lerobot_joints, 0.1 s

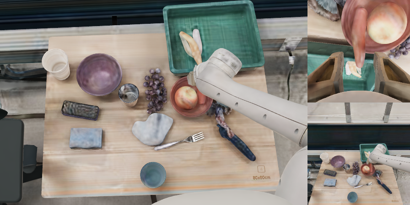R joints -20 47 54 83 -54 53 -137, 635 -159 106, 35 4 -94, -11 99 0, 59. Camera 167 56 1322, 31 -4 -95, -12 -99 0
{"j1.pos": -20.1, "j2.pos": 46.6, "j3.pos": 53.8, "j4.pos": 83.1, "j5.pos": -54.4, "j6.pos": 53.3, "j7.pos": -137.4, "grip.pos": 39}

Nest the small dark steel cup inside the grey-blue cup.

{"j1.pos": -19.0, "j2.pos": 43.4, "j3.pos": 55.5, "j4.pos": 83.5, "j5.pos": -53.0, "j6.pos": 55.7, "j7.pos": -135.9, "grip.pos": 65}
